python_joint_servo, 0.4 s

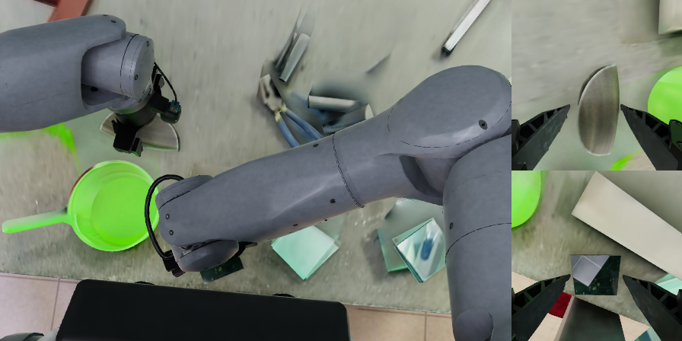R joints -31 -85 -33 -98 144 7 -64, 125 51 13, -10 -5 -99, 45 -89 0, 78. L joints 34 -45 8 -88 0 35 -52, 328 195 15, -4 1 -100, -99 17 5, 78. Camera 93 -16 903, 19 2 -98, 9 -100 0
right.servo_j([-0.532, -1.492, -0.580, -1.703, 2.519, 0.130, -1.123])
right.gripper.move(0.078)
left.servo_j([0.599, -0.782, 0.147, -1.537, 0.006, 0.607, -0.908])
left.gripper.move(0.078)

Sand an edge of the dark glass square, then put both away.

right.servo_j([-0.532, -1.493, -0.580, -1.703, 2.520, 0.131, -1.124])
right.gripper.move(0.038)
left.servo_j([0.599, -0.782, 0.148, -1.536, 0.006, 0.606, -0.908])
left.gripper.move(0.039)
